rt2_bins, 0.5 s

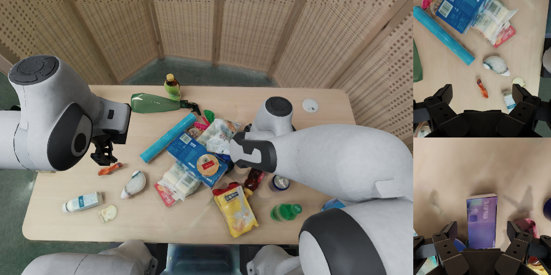R 419 -189 88, 0 -1 -100, -82 -57 0, 72. L 330 252 324, 0 0 -100, -100 0 0, 85. Camera 119 -13 920, 37 2 -93, 4 -100 0

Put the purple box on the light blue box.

0 128 128 99 128 128 128 39 128 128 128 128 128 128 0
